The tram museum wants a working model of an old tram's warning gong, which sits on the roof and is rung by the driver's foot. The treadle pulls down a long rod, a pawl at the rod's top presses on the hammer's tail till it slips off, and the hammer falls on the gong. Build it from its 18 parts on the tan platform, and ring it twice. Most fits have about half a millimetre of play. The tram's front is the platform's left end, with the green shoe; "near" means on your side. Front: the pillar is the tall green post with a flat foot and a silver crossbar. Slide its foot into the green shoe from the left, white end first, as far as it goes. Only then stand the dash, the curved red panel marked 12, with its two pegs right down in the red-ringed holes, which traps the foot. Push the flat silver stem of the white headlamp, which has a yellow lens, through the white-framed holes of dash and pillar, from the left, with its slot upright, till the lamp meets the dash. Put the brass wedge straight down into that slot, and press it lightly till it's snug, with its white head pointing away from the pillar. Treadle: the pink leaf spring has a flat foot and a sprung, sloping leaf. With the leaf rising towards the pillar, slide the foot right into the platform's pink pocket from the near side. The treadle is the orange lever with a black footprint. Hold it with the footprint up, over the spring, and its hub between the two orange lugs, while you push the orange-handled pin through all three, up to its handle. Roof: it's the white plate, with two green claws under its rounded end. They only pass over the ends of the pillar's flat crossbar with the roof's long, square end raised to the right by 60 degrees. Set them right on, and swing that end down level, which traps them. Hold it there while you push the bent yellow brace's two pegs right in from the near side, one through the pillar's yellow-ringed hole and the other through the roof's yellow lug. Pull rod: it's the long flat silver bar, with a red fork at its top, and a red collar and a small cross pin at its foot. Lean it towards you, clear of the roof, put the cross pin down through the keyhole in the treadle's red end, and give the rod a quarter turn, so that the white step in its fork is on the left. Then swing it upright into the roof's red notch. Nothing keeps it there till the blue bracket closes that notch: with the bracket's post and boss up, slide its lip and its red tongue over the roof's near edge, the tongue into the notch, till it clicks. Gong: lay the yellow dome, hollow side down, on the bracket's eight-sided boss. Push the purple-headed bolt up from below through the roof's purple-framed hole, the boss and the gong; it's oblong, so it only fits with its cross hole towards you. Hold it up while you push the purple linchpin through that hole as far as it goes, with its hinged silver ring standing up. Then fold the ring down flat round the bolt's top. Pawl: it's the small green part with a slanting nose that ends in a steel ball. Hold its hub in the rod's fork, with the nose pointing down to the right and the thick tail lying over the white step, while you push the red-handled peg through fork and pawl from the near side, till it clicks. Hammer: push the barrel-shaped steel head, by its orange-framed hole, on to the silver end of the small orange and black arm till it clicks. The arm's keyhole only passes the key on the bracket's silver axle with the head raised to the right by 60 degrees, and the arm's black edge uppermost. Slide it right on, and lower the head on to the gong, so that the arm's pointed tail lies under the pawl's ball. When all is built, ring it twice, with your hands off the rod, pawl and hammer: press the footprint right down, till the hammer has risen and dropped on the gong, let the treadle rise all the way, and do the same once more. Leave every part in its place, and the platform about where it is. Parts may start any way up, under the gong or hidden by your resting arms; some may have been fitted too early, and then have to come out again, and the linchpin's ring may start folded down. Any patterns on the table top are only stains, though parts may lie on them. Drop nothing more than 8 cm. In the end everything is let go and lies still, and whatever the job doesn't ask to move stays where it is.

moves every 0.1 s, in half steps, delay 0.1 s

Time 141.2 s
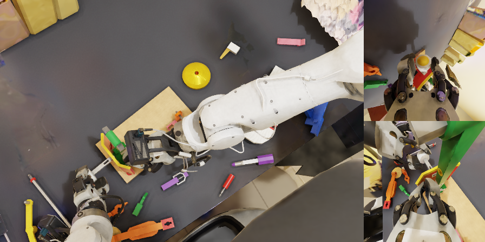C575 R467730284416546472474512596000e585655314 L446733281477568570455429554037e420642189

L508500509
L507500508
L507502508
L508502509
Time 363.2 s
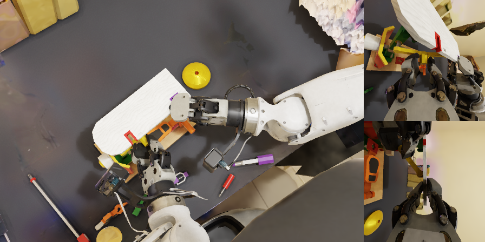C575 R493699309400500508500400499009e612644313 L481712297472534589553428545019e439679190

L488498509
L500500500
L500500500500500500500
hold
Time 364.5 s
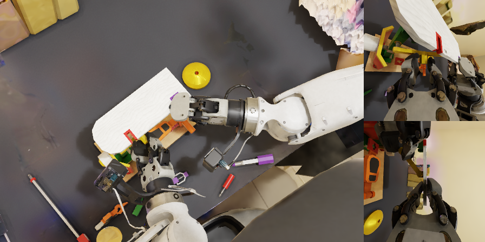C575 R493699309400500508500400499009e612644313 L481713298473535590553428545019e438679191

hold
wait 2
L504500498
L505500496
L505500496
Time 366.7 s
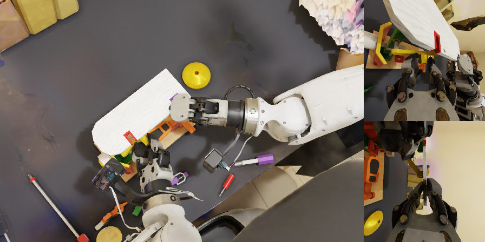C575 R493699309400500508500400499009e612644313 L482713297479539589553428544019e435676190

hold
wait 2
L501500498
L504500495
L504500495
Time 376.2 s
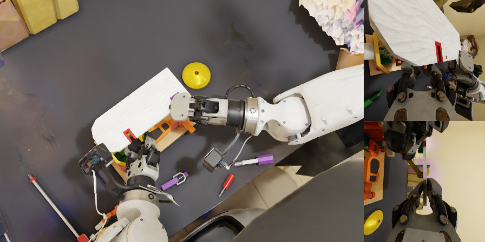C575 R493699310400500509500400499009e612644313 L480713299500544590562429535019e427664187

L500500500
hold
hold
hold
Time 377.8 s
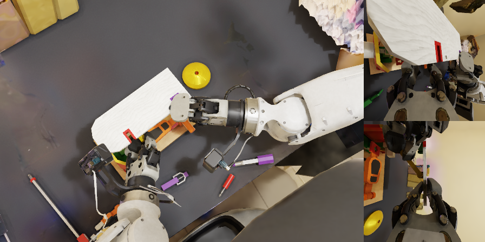C575 R493699309400500508500400499009e612644313 L480713299500544590562430534019e427664187

L500500500
L500500500
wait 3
L501500498
L505500496
L505500496
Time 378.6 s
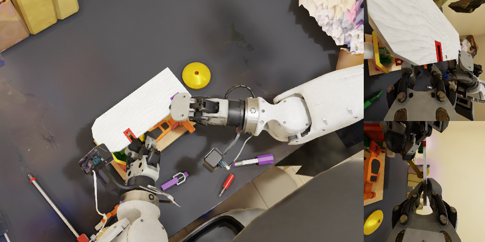C575 R493699309400500508500400499009e613644313 L481713299500543590562429534019e427664187

L504500498
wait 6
L500496497
L497492498
L493494502
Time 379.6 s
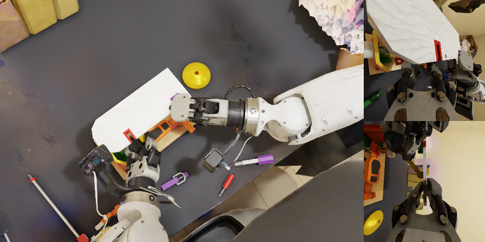C575 R493699309400500508500400499009e613644313 L481713298501543590562429534019e427664187

L500500500
hold
hold
hold
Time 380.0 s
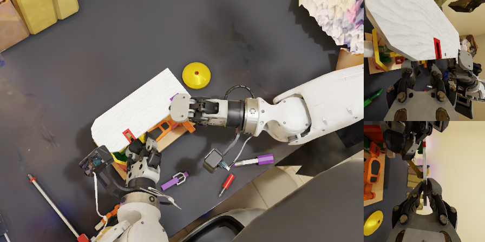C575 R493699309400500508500400499009e612644313 L481713298501543590562429534019e427664187

hold
L496500505
L493500510
L489498512
L500500500
L500500500500500500500
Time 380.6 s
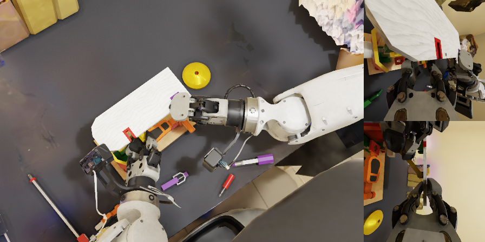C575 R493699310400500508500400499009e612644313 L481713299501543590562429533019e427663187

hold
L497500500
L496500499
L496500499
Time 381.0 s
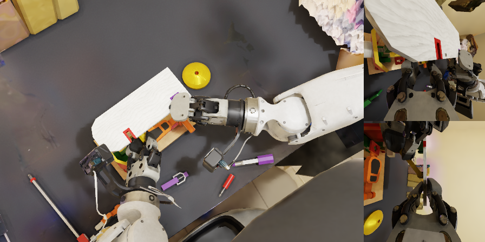C575 R493699309400500508500400499009e612644313 L481713299501543590562429533019e427663187

L496500499
L496500499
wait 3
L500500497
L504500495
L502500497
hold
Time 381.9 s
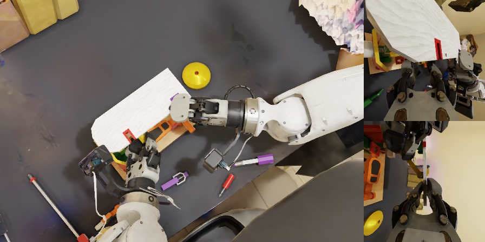C575 R493699309400500508500400499009e612644313 L481713298501543590562429533019e426663187

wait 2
L499500502
L495500506
L493500510
L490500510
L500500500
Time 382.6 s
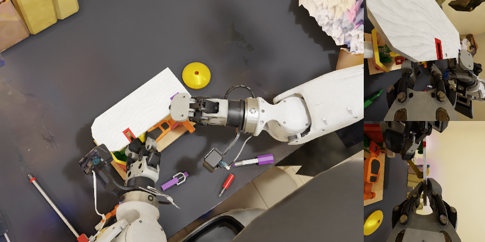C575 R493699309400500508500400499009e612644313 L481713299502544590562429533019e426663187

L500500500
hold
hold
hold
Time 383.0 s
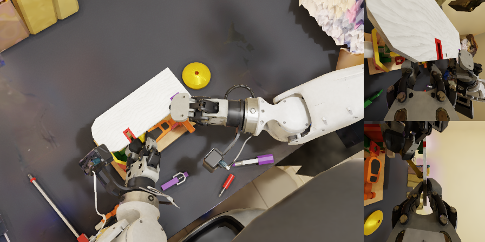C575 R493699309400500508500400499009e612644313 L481713298502544590562429533019e426663187

L499500502500502500514
L499500502500502500512
L497500500500500500508
L496502499
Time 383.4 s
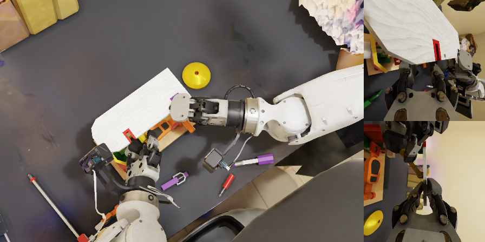C575 R493699309400500508500400499009e612644313 L481713299502543590562429532030e426663187

L498504499
hold
L508502489
L516500479
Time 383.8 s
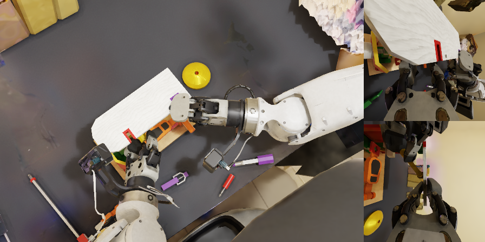C575 R493699309400500508500400499009e612644313 L481713299502543590562429533030e426663187

L520500477
L519500482
L514500485
L512500487
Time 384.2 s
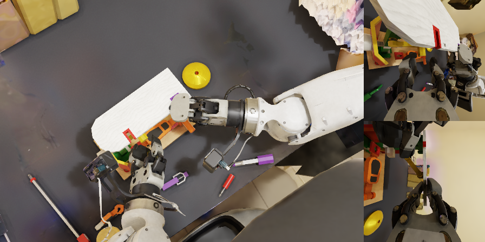C575 R493699309400500508500400499009e612644313 L484713295502543590562429533030e427664185

L510500490
L506500495
hold
L502496501512496507470
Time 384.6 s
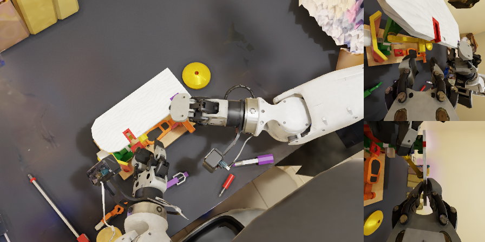C575 R493699309400500508500400499009e612644313 L485713293502544590562429533030e428666185

L500496503525492514470
L506504502526490515482
L504506501525490516500
L504504501528490516500
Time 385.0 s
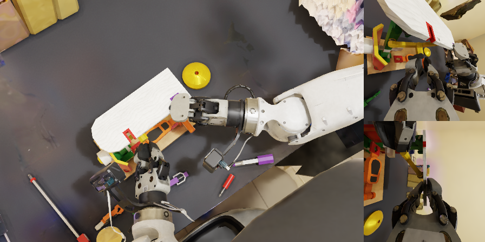C575 R493699309400500508500400499009e612644313 L484711295491524597568431524000e431671187

L504504501528490516500
L504506501526490515500
L503504502526490515500
L503506502516494509500
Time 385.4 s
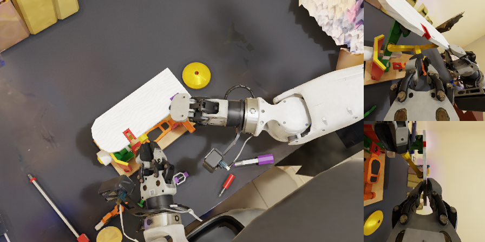C575 R493699309400500508500400499009e612644313 L484711295482502598575435515000e436677189

L504508501
hold
hold
hold
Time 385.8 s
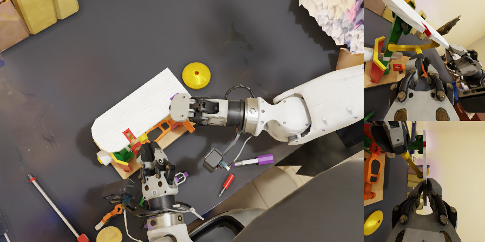C575 R493699309400500508500400499009e612644313 L484712295481500598575436514000e438679190

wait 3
L496500505
L493500510
L494498508
L493496510
L490498513
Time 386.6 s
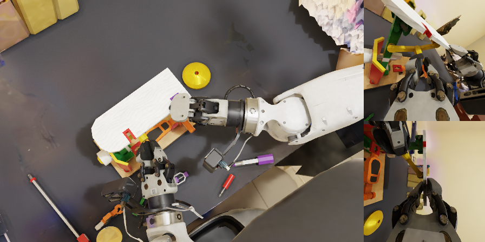C575 R493699309400500508500400499009e612644313 L484712296481500598575436514000e438679190

L492498511
L492498511
L490498513
L489496512
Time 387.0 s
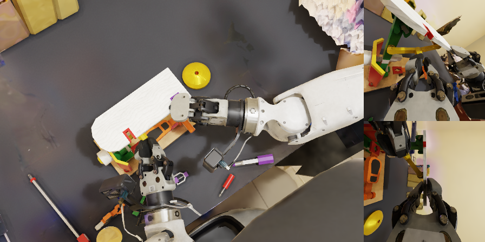C575 R493699309400500508500400499009e612644313 L483712298482500598575436514000e438679191

L500500500
L500500500500500500500
hold
hold
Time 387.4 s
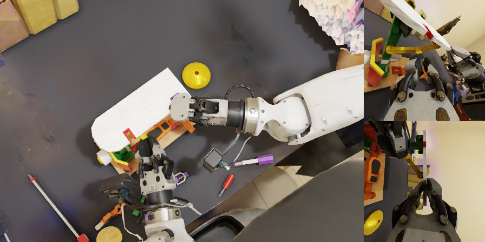C575 R493699309400500508500400499009e612644313 L483712298482500598575436514000e438679191

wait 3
L496498502
L496498505
L496498505
L495498504
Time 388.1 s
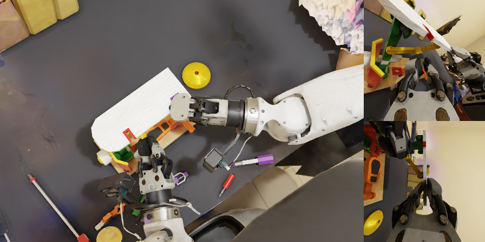C575 R493699309400500508500400499009e612644313 L483712298482500598575436514000e438678191

L495500504
L495500504
L495500504
L494498505
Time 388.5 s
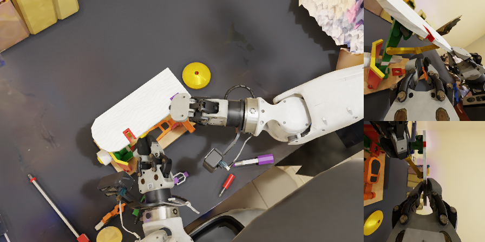C575 R493699309400500508500400499009e612644313 L482712299482500598575436514000e438678191

L494498505
L495498504
L493498502
L494498501
L496498502
L496498502
L496500502
L496500502
L497500500
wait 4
L500500500
hold
hold
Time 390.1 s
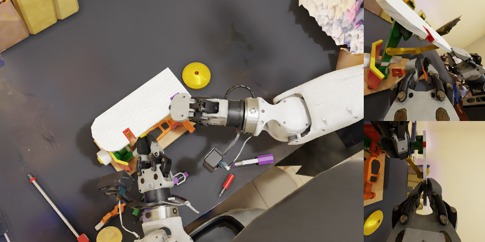C575 R493699309400500508500400499009e612644313 L482711299482500598575436514000e438678191

hold
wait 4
R500500500500500500514 L508500486
R500500500500500500512 L518500473
R523500500500500500508 L523502452
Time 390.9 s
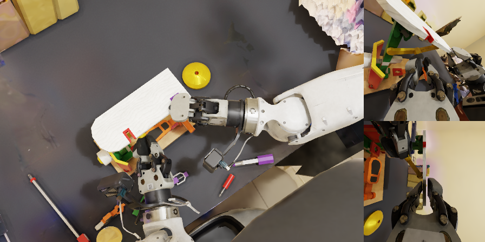C575 R493699309400500508500400499020e614644312 L483711297481500598575436514000e438678190

R544502498e553506480 L519504442
R536504502e547510480 L511504458
R533502502 L508504483
R536500499 L506500495
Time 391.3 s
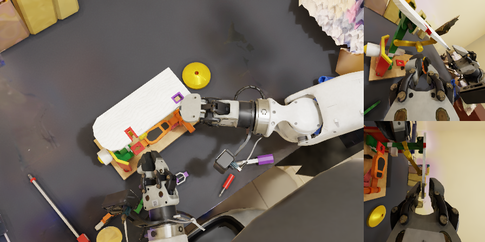C575 R500699308400499507501400499020e620645310 L485711290481500598575436514000e437679187

R536504502 L505500496
R520502503 L505500496
R518500503 L505500496
R519500502e526506485 L505500496
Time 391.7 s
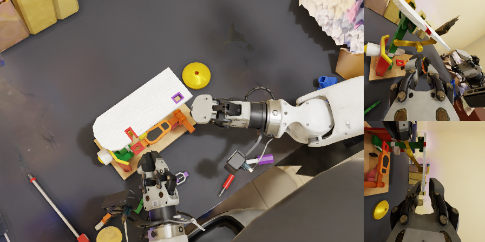C575 R505699308400500507500400499020e626645307 L485711290481500598575436514000e437679186

R519500502e528508483 Le501504488
R516502502 Le502504487
R516502502
R516502502
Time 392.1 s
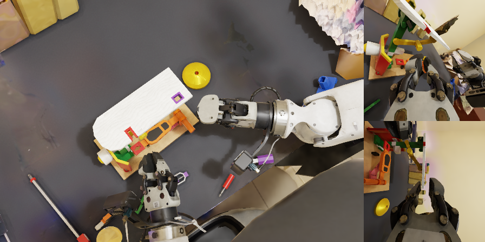C575 R508699308400499507500400499020e629645305 L485712289482500598575436514000e438679185

R516502499
R510502500
R506502502
hold
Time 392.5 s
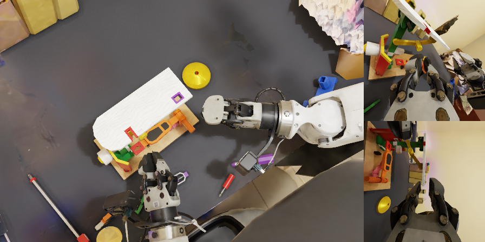C575 R510699307400499507500400499020e631645303 L485711289482500598575436514000e437679184

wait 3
R502500507490508500500 L472496491496500505524
R506500509481514498500 L443494482491498508524
R506502505480514497500 L428490479490496510518
R507502508480516497500 L432490477490496510500
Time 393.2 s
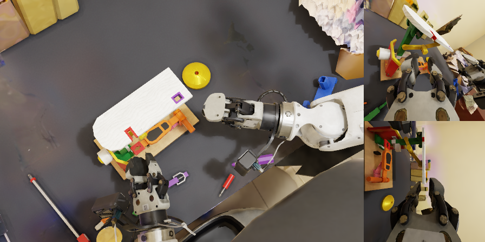C575 R511699309401501515500400509020e632645303 L476711286481504598578440518023e433674180

R507502510478516499500 L431490479489496512500
R508502509478514499500 L431492479490496510500
R510502513477518498500 L437502481486492512500
R514500515472522497500 L444514481479488514500
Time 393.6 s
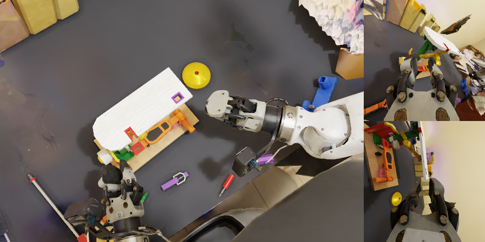C575 R513700312404506527501403525020e634645301 L463710282476511596582449526023e427666174

R514498515471522498500 L458528469475488514500
R512498517471522498500 L466536455473488512500
R506498512481514498500 L484530465482492507500
R507496510486510499500 L486532462484492505500
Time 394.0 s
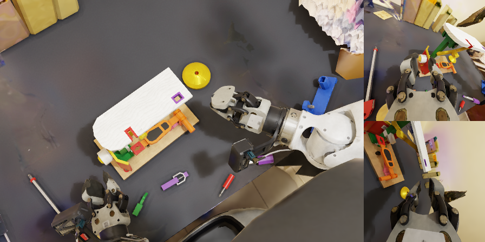C575 R516700315409514538504409542020e637644299 L456716275467524591583461540023e426662170

R511498516481514498500 L477538450480490507500
R511498516481516498500 L477538448480490507500
R509496514481514498500 L478538446480490507500
R511498516478516499500 L478540443478490506500
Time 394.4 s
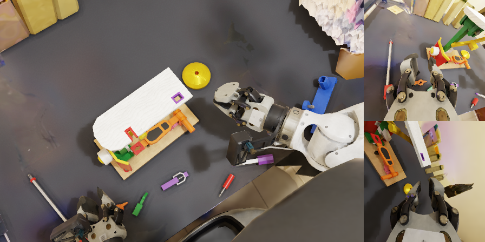C575 R518701318413521545508416554020e638643298 L451723266459534584582472551023e426662166

R511494518483516500500 L478540446480490507500
R511496516483514500500 L477538448480490507500
R512498517478516499500 L476542445477490508500e499494494
R511496516481514498500 L477536448480490507500e497494498
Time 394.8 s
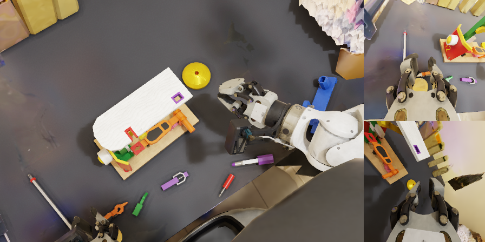C575 R521701321419529551514425565020e640642296 L445731254450545575578486561023e426661163

R509494514481514498500 L478534449481492508500
R511498518478516499500 L474538445478490509500
R508496516483514500500 L475540446478490509500
R513496520478516499500 L488520473489496504500
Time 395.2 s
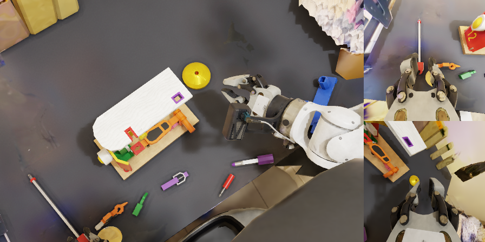C575 R523701324425537555521434573020e641641295 L440739243443552563574499568023e426660163

R516496522474520498500 L498504496
R516492525473524500500
R515494524471522498500
R515494524471522498500
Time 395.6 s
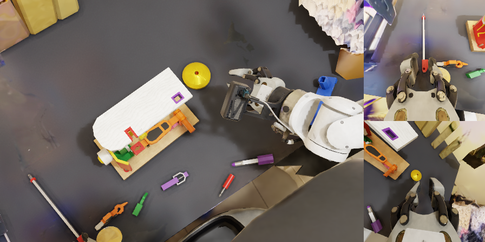C575 R527702328435551556532451581020e642640295 L440739243442552563574501567023e425660165

R515492526473522500500
R517494528474522498500
R517496528472522497500
R514498525471522498500
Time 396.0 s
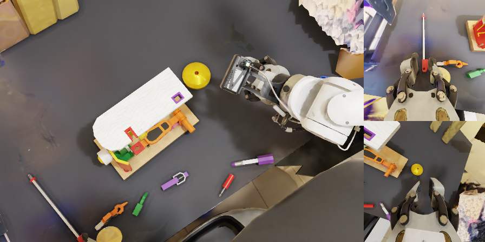C575 R531702332445563554543466583020e642639295 L440739243442552563574500567023e425660165

R511500526473522500500
R510504523474524498500 Le496496512
R510508520472524497500 Le495496514
R507512518474520498500 L501498506
